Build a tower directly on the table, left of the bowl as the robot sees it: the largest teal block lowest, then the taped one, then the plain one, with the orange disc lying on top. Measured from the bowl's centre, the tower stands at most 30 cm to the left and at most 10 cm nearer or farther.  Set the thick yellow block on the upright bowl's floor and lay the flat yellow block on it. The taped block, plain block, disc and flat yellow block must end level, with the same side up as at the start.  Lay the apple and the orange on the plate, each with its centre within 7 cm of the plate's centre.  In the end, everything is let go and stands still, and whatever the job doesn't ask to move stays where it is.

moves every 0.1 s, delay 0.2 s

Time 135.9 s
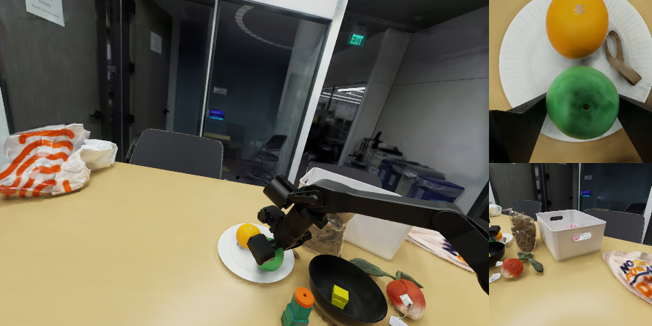C518 R536601358482595527581499559071

hold
hold
hold
hold
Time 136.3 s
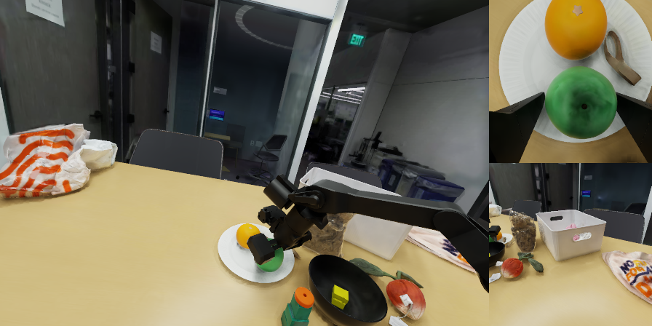C518 R536601358482594527581499558085

R501491498
R502483496
R506467491
R510456487
R515453483
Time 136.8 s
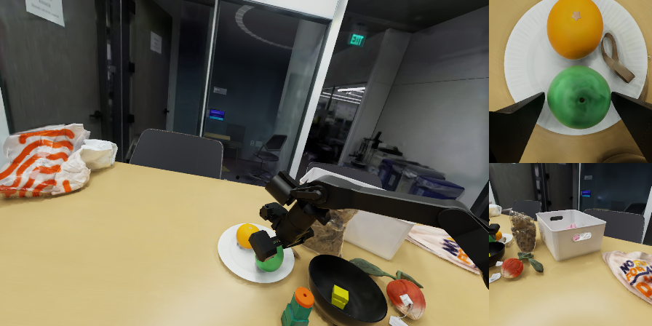C518 R537595357482595527581499558085

R517455480
R514466483
R510474488
R505487494
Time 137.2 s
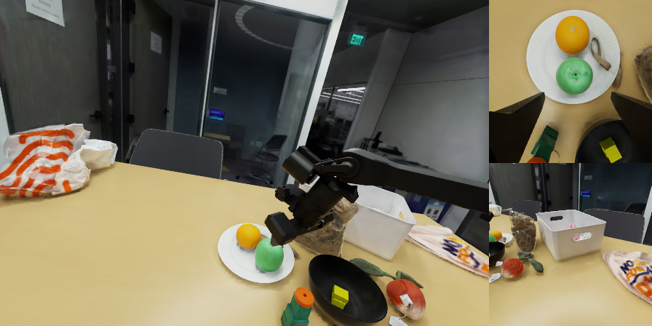C518 R543577350482594527581499559085

R502495498
hold
hold
hold
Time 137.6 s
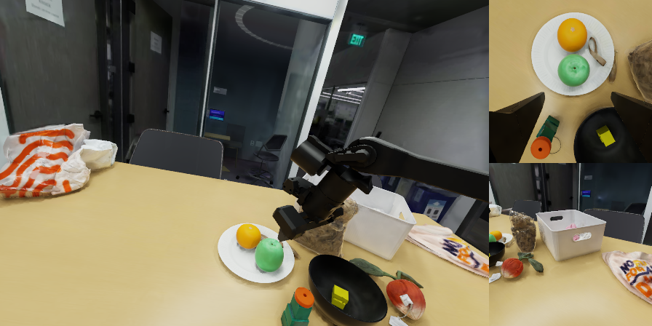C518 R544574348482594527581499559085

hold
hold
hold
hold
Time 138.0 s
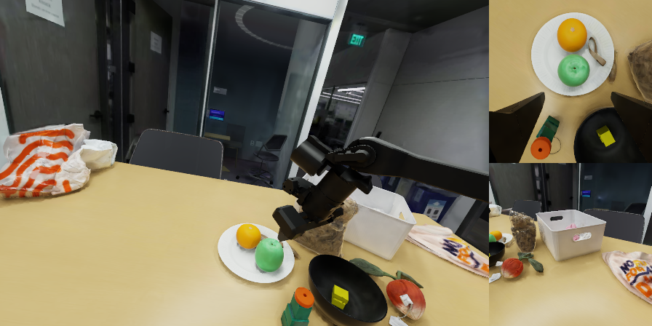C518 R544574348482594527581499558085

hold
hold
hold
hold
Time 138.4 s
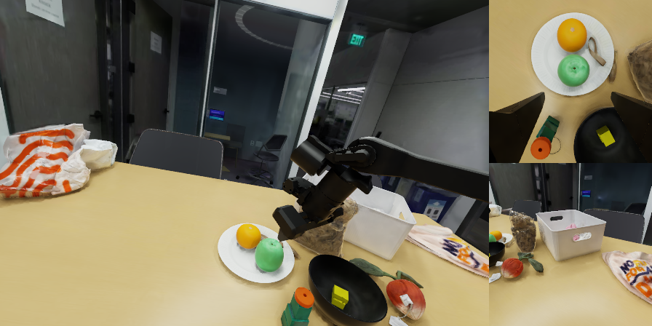C518 R544574348482594527581499558085

hold
hold
hold
hold
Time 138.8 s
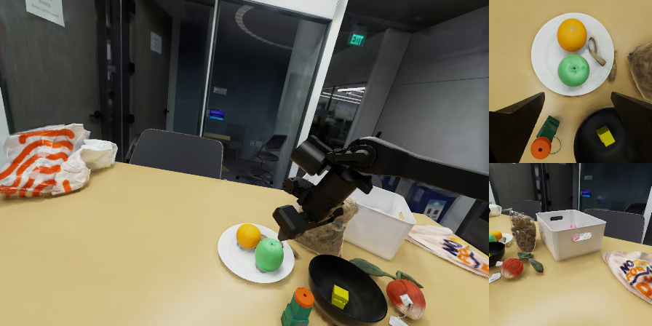C518 R544574348482594527581499558085

done
